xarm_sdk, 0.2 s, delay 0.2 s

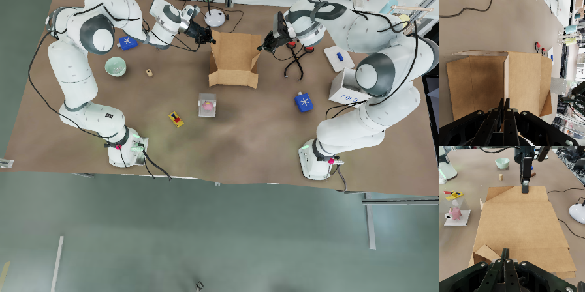R 482 -178 221, 2 70 -71, 100 -2 2, 0. L 547 71 171, 0 -79 -61, 0 -61 79, 4. Camera -317 -10 1201, 26 1 -97, 6 -100 1
right.set_servo_cartesian([482.2, -177.6, 220.9, 178.5, -44.5, 90.1])
right.set_gripper_position(0)
left.set_servo_cartesian([546.9, 71.2, 170.6, 127.6, 0.1, 0.1])
left.set_gripper_position(35)

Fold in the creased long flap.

right.set_servo_cartesian([539.9, -166.8, 200.9, 180.0, -44.9, 89.8])
left.set_servo_cartesian([545.5, 73.0, 170.6, 127.8, 0.1, 0.1])
left.set_gripper_position(0)
